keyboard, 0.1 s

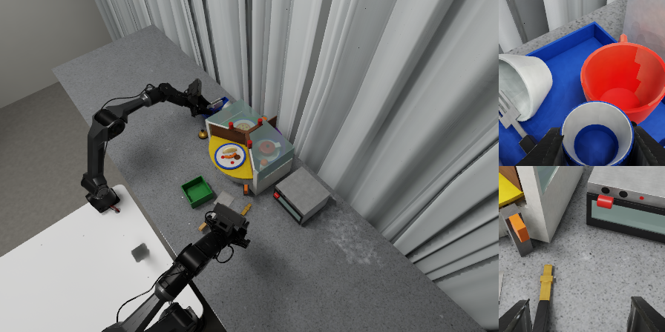R -33 858 347, 43 59 68, 84 1 -55, 49. L -180 977 926, 82 57 5, 7 -1 -100, 33. Camera 1065, 0 84 54, 100 0 0

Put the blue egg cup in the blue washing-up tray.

L> d3 f7 w3 i1 q1 x6
